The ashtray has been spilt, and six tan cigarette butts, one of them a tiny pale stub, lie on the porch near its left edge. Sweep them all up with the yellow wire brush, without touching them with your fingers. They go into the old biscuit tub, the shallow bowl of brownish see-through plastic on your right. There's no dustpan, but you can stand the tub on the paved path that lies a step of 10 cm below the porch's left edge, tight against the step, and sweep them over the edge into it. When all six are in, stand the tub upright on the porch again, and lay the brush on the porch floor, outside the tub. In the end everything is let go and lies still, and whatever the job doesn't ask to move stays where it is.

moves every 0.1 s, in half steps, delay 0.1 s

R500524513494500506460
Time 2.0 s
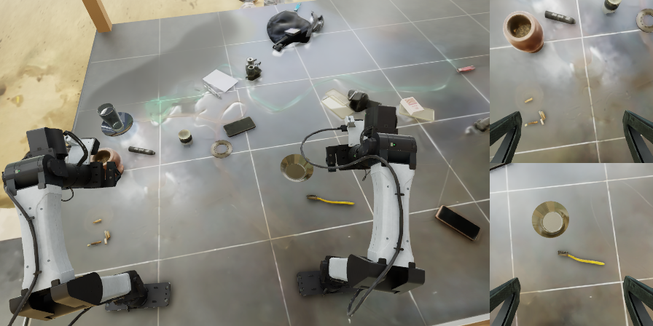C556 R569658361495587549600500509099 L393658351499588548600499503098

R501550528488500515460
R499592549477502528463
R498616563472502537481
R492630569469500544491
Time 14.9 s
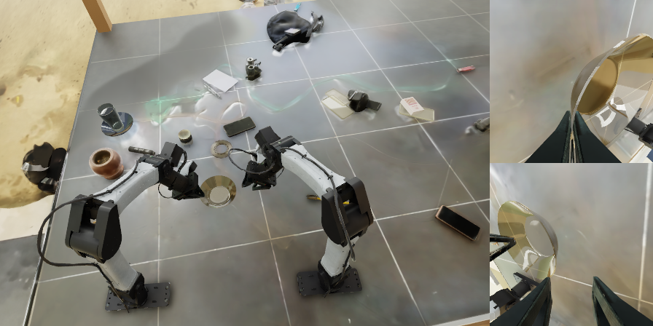C556 R501698363445584496584554493040 L453712359555583501582445515004

R642528503482562479500 L354454468516466497497
R641548498475566476500 L352460461513466498497
R622546498476558478500 L354468457511468500497
R606538494477552481500 L356472456511470500497
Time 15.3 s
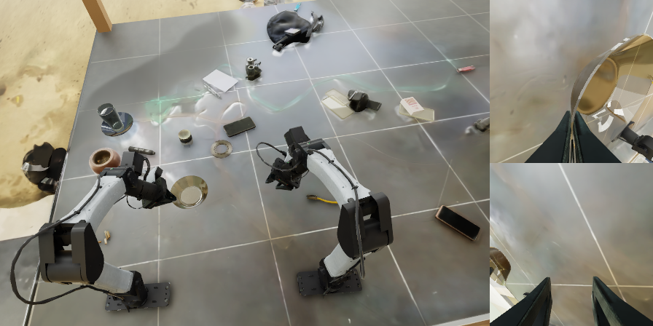C556 R523702363453588506580545461040 L427708353553583517576444534004

R589530494480542484500 L356472458513470500497
R579526493481538487500 L356474458512472502497
R594532492479544488500 L356476456514472503497
R614536490474552489500 L356476458515474505497
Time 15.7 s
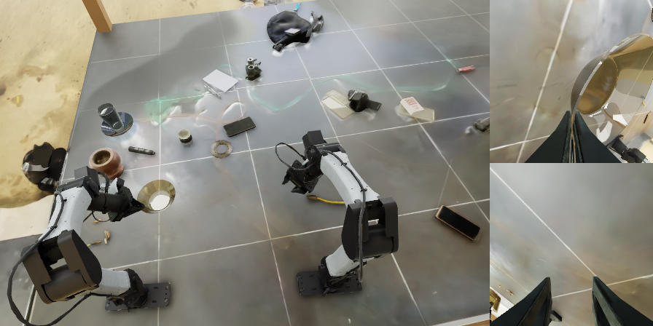C556 R534705363458590508572539443040 L404706346550583526566444550004

R617538489472554490500 L354474464514474507497
R609536488474550490500 L350476469514474507497
R588534487475540493500 L344480467514472509497
R575536487474534495500 L345482463512470509497
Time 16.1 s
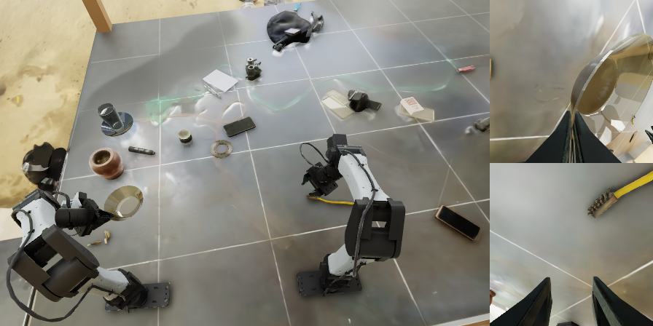C556 R553708362463592511552530420040 L376705337542582539552443564004

R588544485471540498500 L344482460509468510497
R608550484466548500500 L345484459507466509497
R628554483463558503500 L344486454505464508497
R634552487462562505500 L345488452505464508497
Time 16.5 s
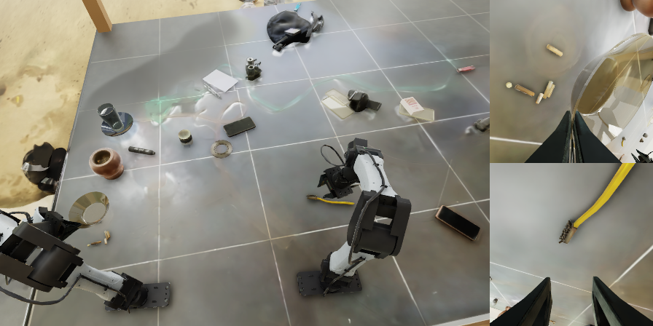C556 R566712360464593508532521408040 L353706330532582548539443572004

R623542496469556504500 L344492450504462506497
R609534499473548503500 L346494448502460505497
R582526496478536503500 L346494448503456503497
R567524497480528503500 L347492447503454503497
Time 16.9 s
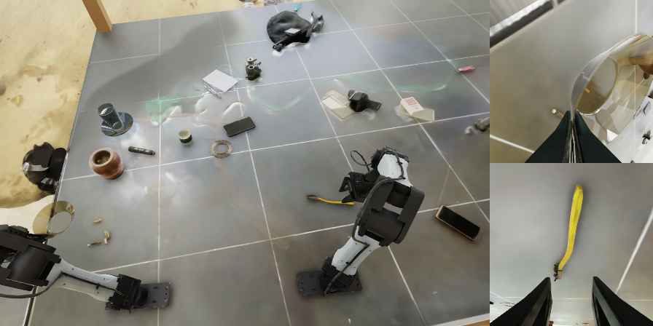C556 R586718359462592506499506400040 L324708320518582554522443579004

R541518498484516503500 L345494446503452503497
R526514499489508500500 L345496446502452501497
R513512498492504499500 L363520450503454499497
R513510498492502499500 L380544454503458499497
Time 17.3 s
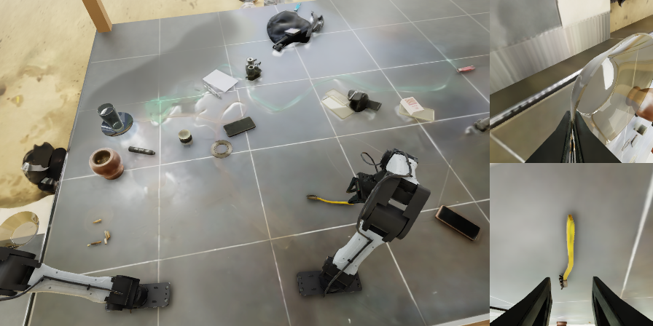C556 R590719359461592506493503400040 L302710313505582556505443582004

R511510498492502499500 L422574468503466499497
R513510498492502499500 L450592480502474501497
R511510498492502499500 L486602491501482496497
R508508496 L511616493502486490496
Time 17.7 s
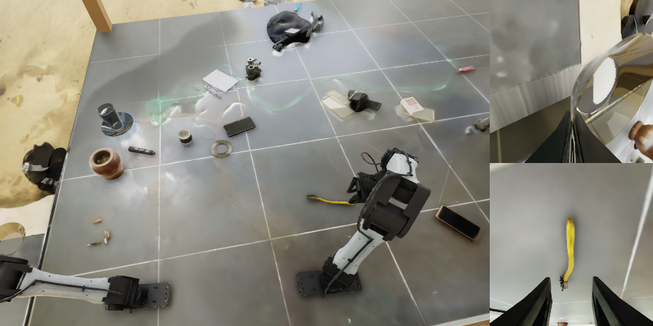C556 R591720359462592504492501400040 L288723308493582557494443582004

R503504497 L517614494502490490496
L517604494501492492497
L510576495502494494496
L508558495501494496496
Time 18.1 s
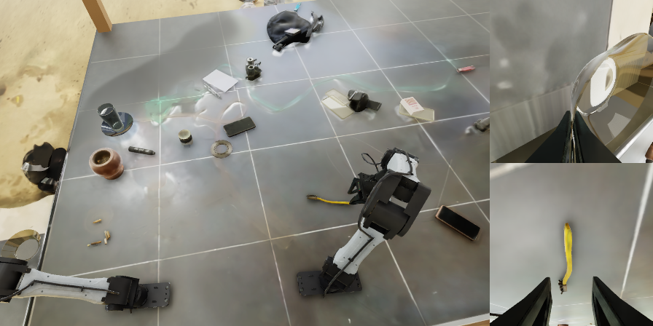C556 R591720359462592503492499400040 L290742308493582557489443581004

L504532495
L502514494
L499504496
L498502495
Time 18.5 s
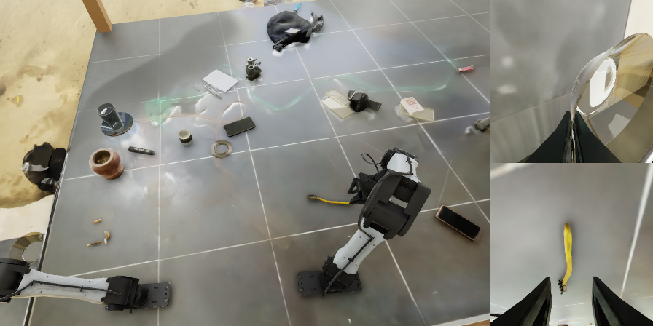C556 R591721359462592503492499400040 L291747308493582557487443581004

L498502495
L498502495
L498502495
L499502496
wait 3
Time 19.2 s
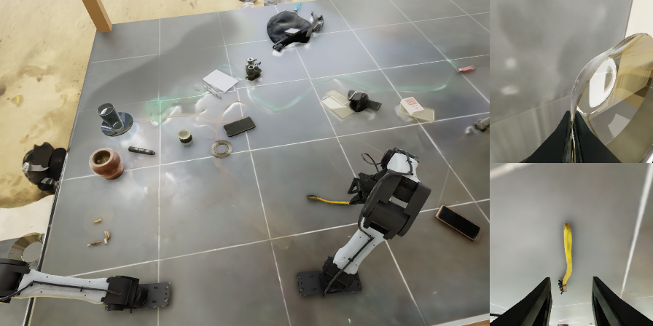C556 R591721359462592503492499400040 L291748308492582557487443581004

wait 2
R501518503 L508506503
R504538501 L516512504
R504554501 L522516504
R502564494 L521510506
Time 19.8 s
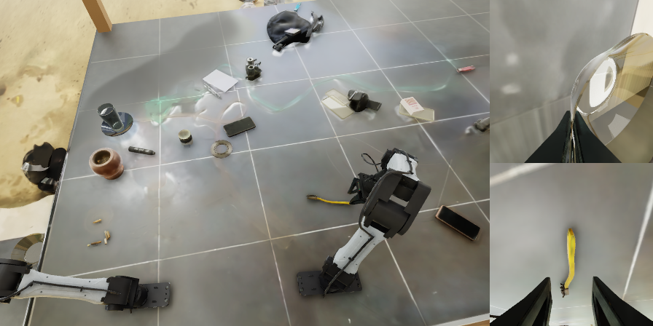C556 R593724360463593504491500400040 L294751308493582557486442581004

R496558488 L517504506
R496550488497500503500 L516498508
R493530489 L516494504
R493520489 L515494501494502500496
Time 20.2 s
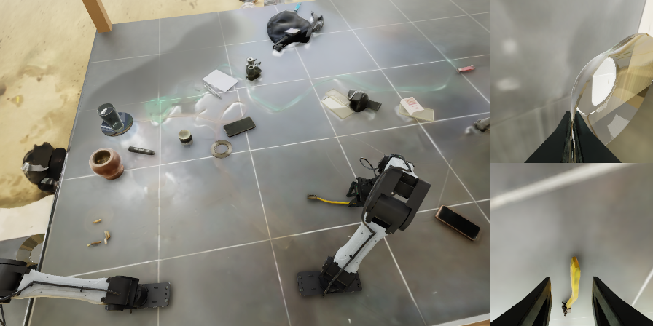C556 R593731360462593503490499400040 L295753308491580559486440579004

R493512489 L514494503492504497496
R493512491 L514494503492504497496
R493512491 L510494502494504500496
R493512491 L510494502494504500496
R495508492 L509494499494502500496
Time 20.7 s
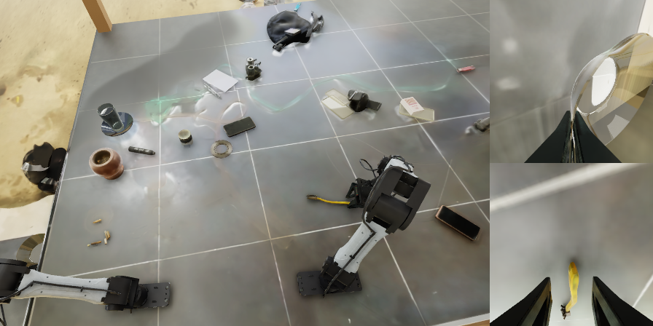C556 R593732359462592503490499400040 L295753308491580559485440579004

R497504497 L508494496494502500496
L506496500
L506496502
L504496506
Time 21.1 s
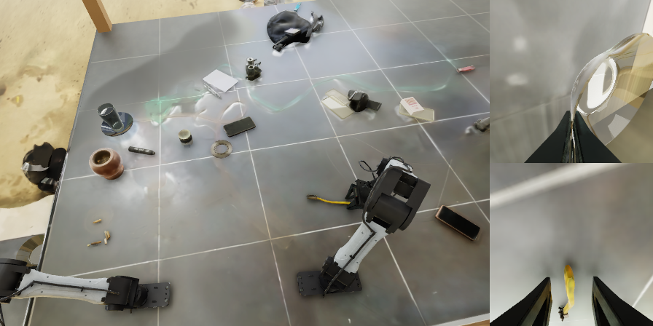C556 R592733359462592502490498400040 L295753307491582556485443581004

L504496506
L504496508
L504496508
R500500500500500500460 L500500506
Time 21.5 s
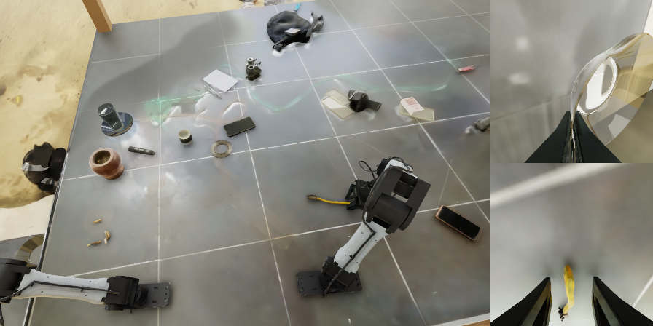C556 R592733359462592502490498400040 L295753307491582556485443581004

R498500499500500500460 L494504506
R498500499500500500486 L492506505
R498500499500500500493 L492506505
R500500500500500500493 L491506507
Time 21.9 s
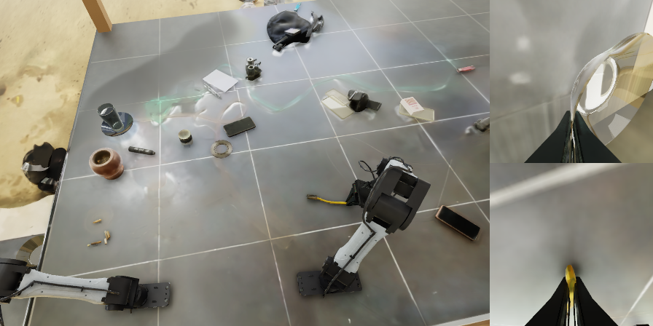C556 R592733359462592502491498400008 L296753307491583556485444581004

R500500500500500500493 L493506508504504501534
L493506508504502501534
L485506507505502504521
L482504504505498504500
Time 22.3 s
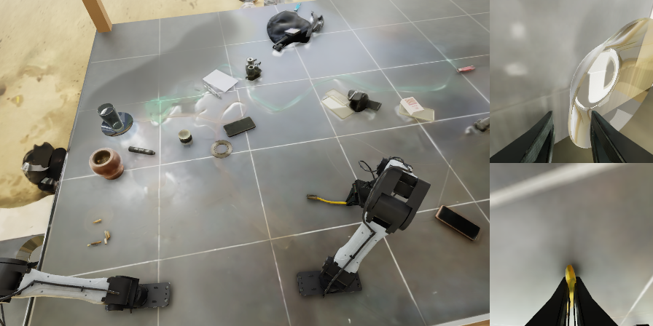C556 R592733359462592502491499400008 L298753307494583556486444582037

L480504501505498504500
L481504499
L483500500
L487498500
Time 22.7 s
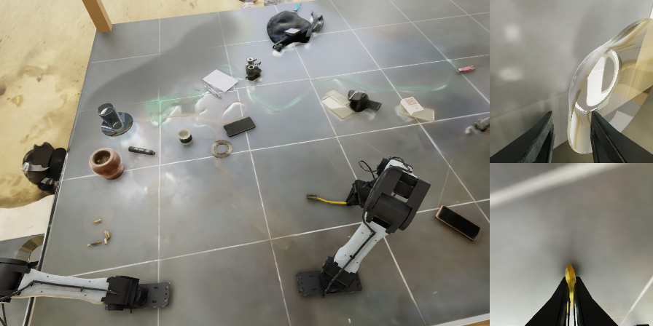C556 R592733359462592502491499400008 L297754308494582557487443581037

L490496498
L494498500
hold
hold
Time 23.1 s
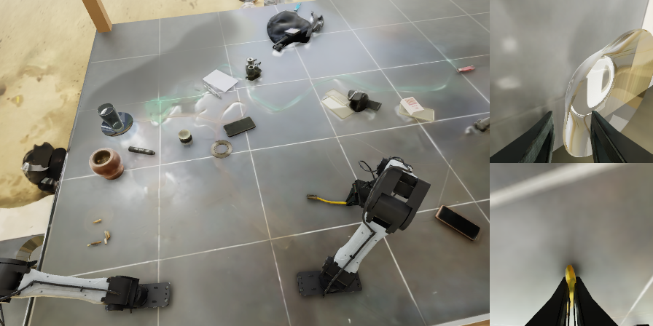C556 R592733359462592502491499400008 L295753308492582557487442581037

hold
hold
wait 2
R498478499 L499480485
R498454499 L500460470
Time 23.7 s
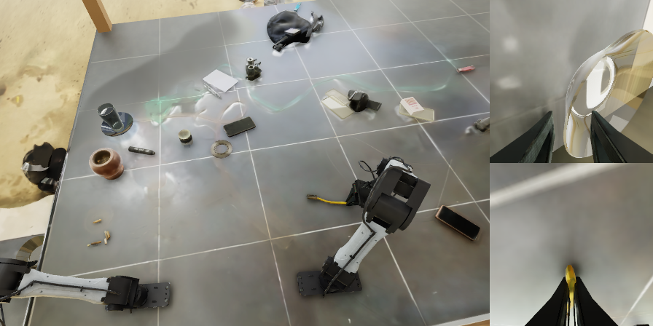C556 R592733359462592502491499400008 L295753308492582557487442580037

R490428505503490497493 L499422455
R485406518509480493493 L495386443
R476398532517462487493 L486342457499500515500
R461402537520450486493 L478310477499502521500
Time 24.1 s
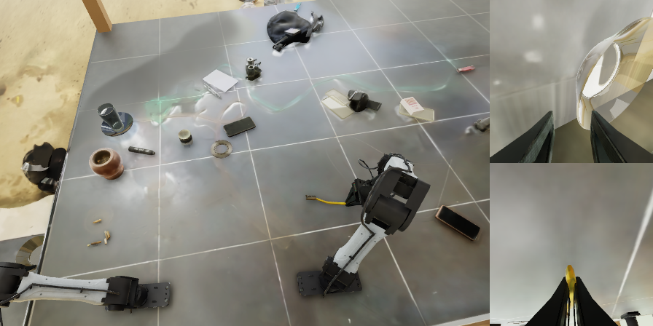C556 R588724357459591496498495400008 L299745302499582557480444580037

R442418532520432486493 L496304499500508523500
R430428530520422486493 L517318506501512520500
R411434527523404485493 L561354520506524517500
R401438528524392485493 L588384532510536519500
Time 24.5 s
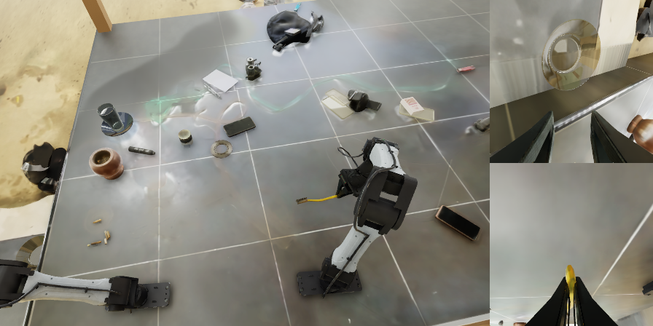C556 R576716360466593485537499407008 L301719302497581558485442580037

R393440525528384487493 L621418542513546517500
R394440521530382488493 L642444549514552514500
R396442517530380488493 L650460555516556514500
R395442515531378490493 L650462555518556515500
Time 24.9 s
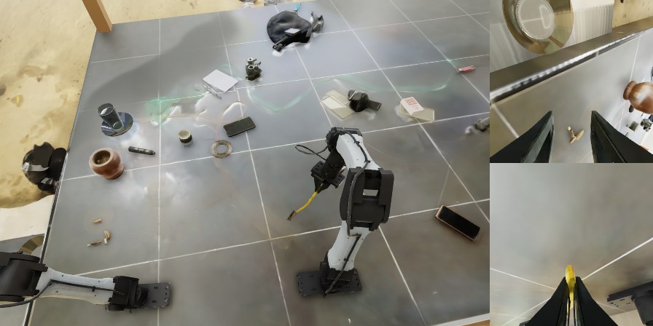C556 R556712362482596478585503447008 L320710308508577563505437577037

R393444512531378490494 L651462553518556515500
R393444508533378491493 L652462551520556516500
R394446506533380491494 L652464549520556516500
R392446505535380491494 L652468549520556516500
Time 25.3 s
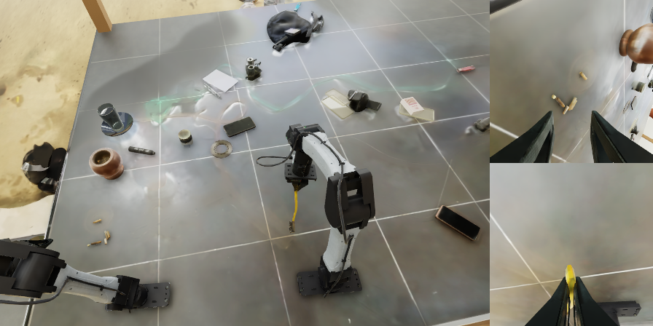C556 R539709362498598481600503503008 L341706316521573565524432569037

R392448505537380492494 L651468548520554516500
R390450505539380493494 L653470547519554511500
R389450502543380492494 L653472543520552509500
R386448499545380493494 L653476543520552509500
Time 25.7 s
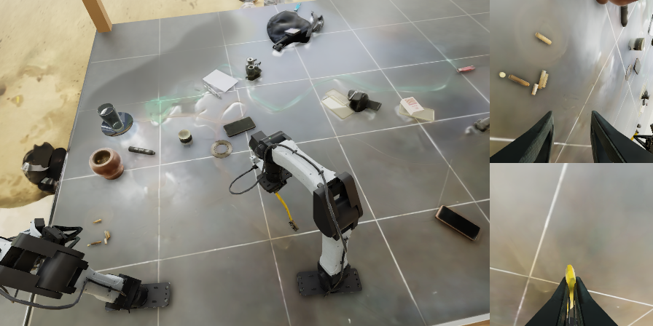C556 R518707360509600500573493569008 L367701326538569561549429550037

R386446493546382491494 L653476541521550508500
R390452488546384489494 L654476539519548505500
R392458482549388488494 L652478538518546504500
R397462473550390486494 L648478537516544502500
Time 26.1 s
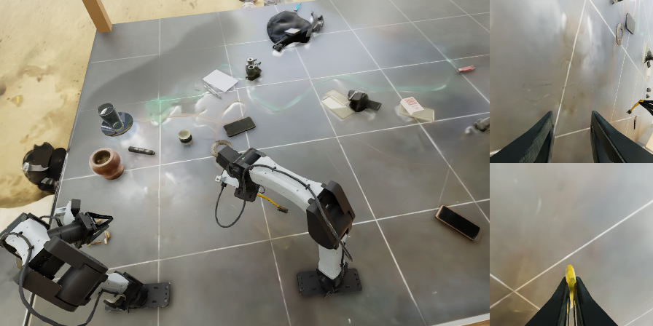C556 R495704359502596527519473594008 L391698334552567553565428526037

R399466468552394485494 L649480535513540498500
R398466465557396484494 L648482531510538495500
R399468461562400486494 L649484524505536493500
R399470457564404487494 L644486520501536492500
